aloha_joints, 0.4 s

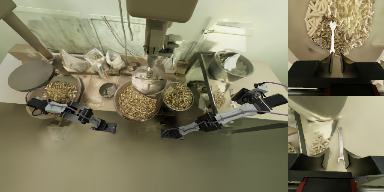R joints -68 105 128 -64 -43 -30, 256 -681 362, 83 -26 -49, -31 -95 -2, 48. L joints 82 86 65 -27 19 -4, 112 689 156, 41 58 -70, 91 -30 28, 24. Camera -119 -14 939, 46 0 -89, 9 -99 5
[1.431, 1.505, 1.136, -0.470, 0.328, -0.073, 0.28, -1.186, 1.841, 2.237, -1.124, -0.744, -0.520, 0.55]

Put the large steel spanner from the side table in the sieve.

[1.380, 1.568, 1.237, -0.447, 0.234, -0.071, 0.28, -1.202, 1.890, 2.265, -1.088, -0.778, -0.538, 0.56]
